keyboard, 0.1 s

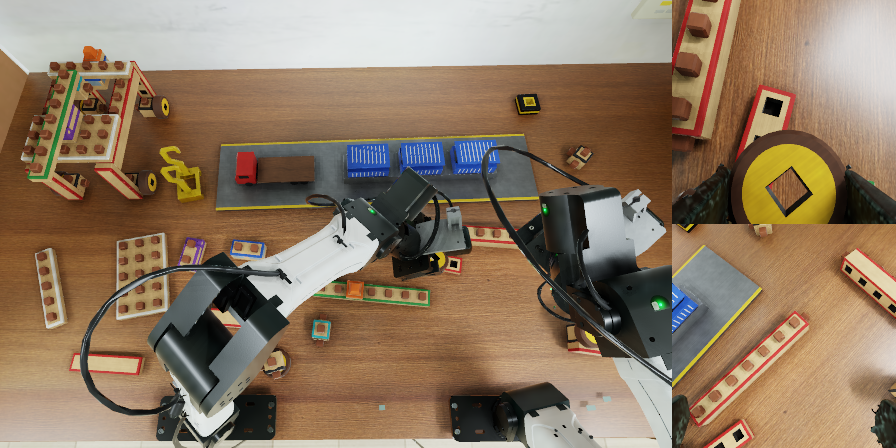R 320 541 175, 43 76 50, 66 12 -74, 89. L 165 699 203, 63 77 -4, 3 -8 -100, 51. Camera 785, -1 93 36, 100 1 0

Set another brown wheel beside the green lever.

R> s1 L> d11 f3 s9 i1 e3 l1 x41
